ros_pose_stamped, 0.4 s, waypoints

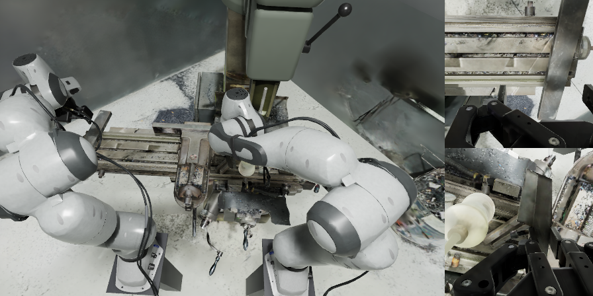R 360 -33 234, -2 5 -100, -29 96 5, 20. L 444 596 286, 9 1 -100, 0 100 1, 88. Camera -187 -17 1118, 54 1 -84, 5 -100 2
right_pose: {position: {x: 0.3599, y: -0.0325, z: 0.2342}, orientation: {x: 0.147, y: -0.989, z: -0.026, w: 0.008}}
right_gripper: {position: 0.0198}
left_pose: {position: {x: 0.4436, y: 0.5963, z: 0.2862}, orientation: {x: 0.001, y: 0.999, z: 0.003, w: 0.046}}
left_gripper: {position: 0.0876}

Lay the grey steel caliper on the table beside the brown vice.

right_pose: {position: {x: 0.4044, y: 0.0840, z: 0.2235}, orientation: {x: 0.103, y: -0.995, z: -0.011, w: 0.005}}
right_gripper: {position: 0.0002}
left_pose: {position: {x: 0.4448, y: 0.5981, z: 0.2859}, orientation: {x: 0.002, y: 0.999, z: 0.002, w: 0.043}}
